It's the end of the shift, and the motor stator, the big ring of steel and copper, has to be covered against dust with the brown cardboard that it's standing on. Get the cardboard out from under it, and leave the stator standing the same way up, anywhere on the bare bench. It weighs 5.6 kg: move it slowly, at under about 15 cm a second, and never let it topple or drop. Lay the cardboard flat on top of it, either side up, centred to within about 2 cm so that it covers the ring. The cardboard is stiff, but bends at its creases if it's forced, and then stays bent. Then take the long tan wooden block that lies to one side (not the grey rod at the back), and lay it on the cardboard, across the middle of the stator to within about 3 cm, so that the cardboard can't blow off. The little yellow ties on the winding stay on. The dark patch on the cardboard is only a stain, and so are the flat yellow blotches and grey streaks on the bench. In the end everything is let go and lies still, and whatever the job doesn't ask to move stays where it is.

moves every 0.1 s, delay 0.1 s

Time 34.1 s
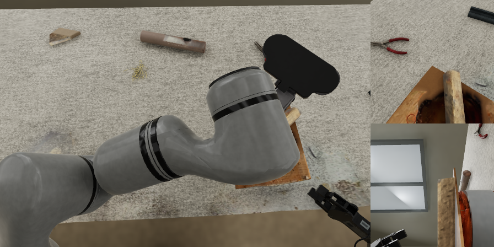C570 R570662270426500568500600500036e595646179 L541634295532591528567500425058e467581261

hold
hold
hold
hold
hold
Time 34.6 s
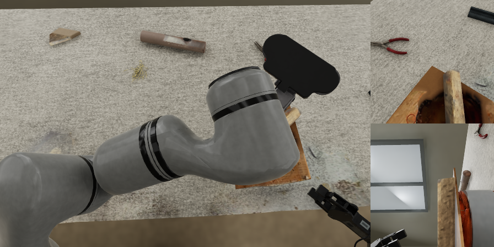C570 R570662270426500568500600500036e595646179 L541634295532591528567500425058e467581261

done
